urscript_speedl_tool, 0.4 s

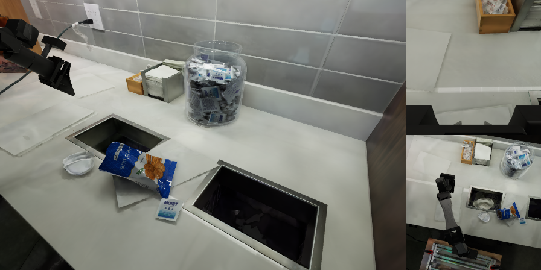R -488 330 682, 38 71 59, 84 -1 -54, 32. Camera 410, 2 60 80, 100 -3 0

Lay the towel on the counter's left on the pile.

speedl(in_tool([0.096, -0.155, 0.151, -0.13, 0.28, 0.14]), a=5)
rq_move(125)
